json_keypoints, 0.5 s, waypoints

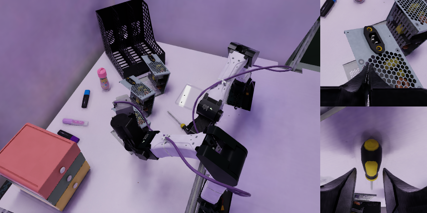R 150 28 30, 12 -10 -99, 50 86 -3, 37. L 401 142 170, 59 -76 -27, -78 -63 6, 0. Camera 84 595 942, 21 -57 -80, -94 -35 0
{"right": {"points": [135.6, 40.1, 148.6, 135.2, 2.7, 31.0, 163.9, 52.3, 29.1]}, "left": {"points": [329.5, 233.5, 202.0, 392.9, 136.1, 170.4, 408.4, 148.7, 169.2]}}

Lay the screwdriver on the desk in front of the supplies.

{"right": {"points": [135.4, 40.5, 227.0, 135.7, 5.8, 108.5, 164.7, 55.9, 108.0]}, "left": {"points": [282.4, 253.6, 254.4, 346.9, 155.1, 229.2, 362.7, 167.5, 229.1]}}
